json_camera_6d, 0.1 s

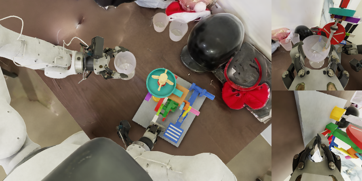R 87 132 1232, 44 -48 76, 20 -77 -61, 0. L -31 -92 1132, 100 3 -2, -3 95 -30, 78. Camera 1264, 0 -17 -98
{"right": {"position": [0.087, 0.132, 1.232], "rotation": [-0.874, -0.418, 0.246, 0.197, -0.770, -0.606], "gripper": 0.000}, "left": {"position": [-0.031, -0.092, 1.132], "rotation": [-0.015, -0.301, -0.954, -0.031, 0.953, -0.300], "gripper": 0.078}}

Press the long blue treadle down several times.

{"right": {"position": [0.087, 0.132, 1.232], "rotation": [-0.874, -0.419, 0.246, 0.199, -0.770, -0.606], "gripper": 0.000}, "left": {"position": [-0.031, -0.082, 1.159], "rotation": [-0.006, -0.247, -0.969, -0.066, 0.967, -0.246], "gripper": 0.075}}
